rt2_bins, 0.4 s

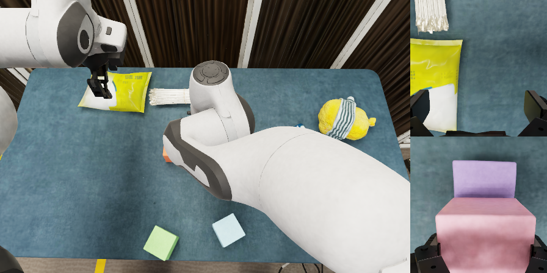R 525 -28 127, -1 2 -100, -100 1 1, 61. L 642 239 262, 1 2 -100, -100 2 -1, 85. Camera 225 -29 858, 39 1 -92, 0 -100 -1

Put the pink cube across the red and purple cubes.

0 128 128 128 128 128 127 134 128 128 128 128 128 128 0
